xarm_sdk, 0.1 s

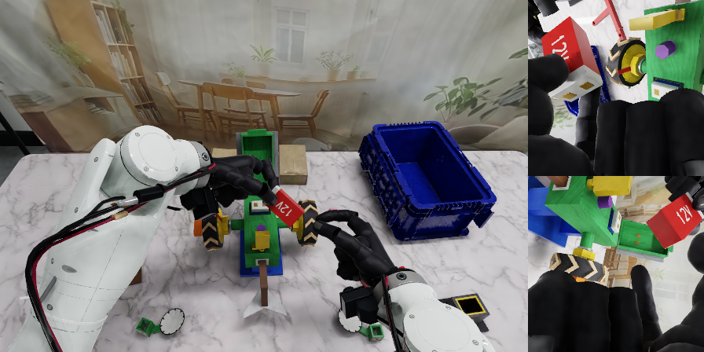R 399 -108 249, 50 84 23, -71 23 67, 46, tips -26 -126 202, -13 -181 197, -30 -137 94, -13 -136 82, 2 -128 80. L 446 -30 273, -42 -85 -32, 74 -12 -66, 23, tips -31 151 185, -21 171 180, -29 139 86, -18 136 76, 1 130 70. Camera 86 -10 715, 68 0 -73, -1 -100 0
right.set_servo_cartesian([398.8, -107.5, 249.3, 70.6, 45.0, 135.3])
right.set_gripper_position(428)
right.move_thumb(-26.5, -126.4, 201.6)
right.move_index(-13.4, -181.4, 197.4)
right.move_middle(-29.6, -137.4, 94.5)
right.move_ring(-13.3, -136.4, 82.4)
right.move_little(1.9, -128.4, 80.1)
left.set_servo_cartesian([445.9, -29.6, 272.8, -115.5, 42.8, 136.0])
left.set_gripper_position(202)
left.move_thumb(-30.9, 151.1, 184.6)
left.move_index(-20.5, 170.9, 179.6)
left.move_middle(-29.0, 139.0, 85.6)
left.move_ring(-17.9, 135.9, 75.7)
left.move_little(0.9, 130.2, 69.6)

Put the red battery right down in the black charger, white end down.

right.set_servo_cartesian([399.0, -107.6, 249.2, 70.7, 45.1, 135.4])
right.set_gripper_position(409)
right.move_thumb(-26.5, -126.2, 201.7)
right.move_index(-13.4, -181.5, 197.4)
left.set_servo_cartesian([440.7, -34.9, 270.0, -113.1, 43.0, 137.1])
left.set_gripper_position(113)
left.move_thumb(-31.2, 151.0, 184.7)
left.move_index(-20.6, 171.0, 179.7)
